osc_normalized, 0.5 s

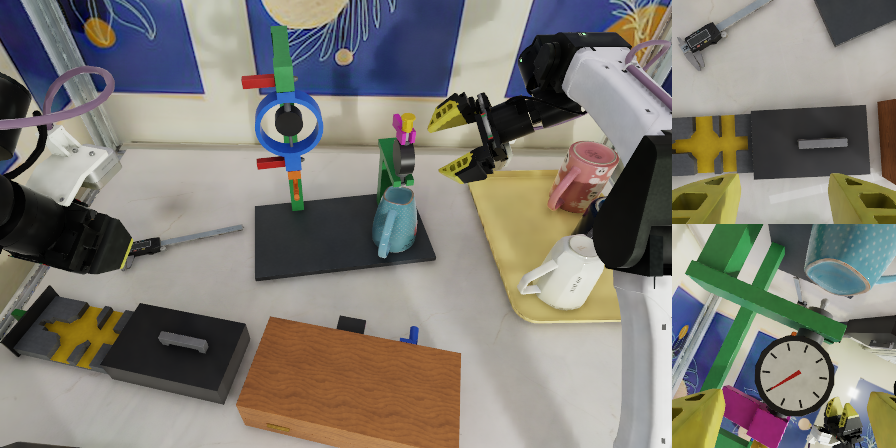R 478 -139 212, 7 85 -52, -90 -17 -41, 71. L 225 283 243, 45 -10 -89, -22 -98 0, 44. Camera -81 -9 606, 70 4 -71, 5 -100 -1

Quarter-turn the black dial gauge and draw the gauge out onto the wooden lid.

[-0.003, 0.001, -0.005, -0.002, 0.008, -0.005, -0.54, 0.000, 0.000, 0.000, 0.000, 0.000, 0.000, 0.06]
